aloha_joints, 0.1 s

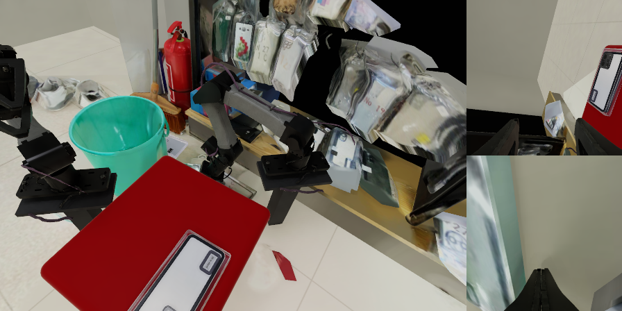R joints 46 172 54 53 -15 65, 191 -51 18, 10 47 -88, -25 -84 -48, 0. L joints -143 8 46 -47 1 74, -125 219 640, -80 -58 -15, -5 32 -95, 40. Camera -415 2 861, 65 -18 -74, -18 -98 9
[-2.492, 0.141, 0.800, -0.815, 0.021, 1.284, 0.45, 0.798, 3.006, 0.946, 0.927, -0.257, 1.139, 0.00]

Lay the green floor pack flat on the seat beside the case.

[-2.492, 0.141, 0.800, -0.815, 0.021, 1.284, 0.45, 0.801, 3.004, 0.964, 0.918, -0.240, 1.166, 0.00]
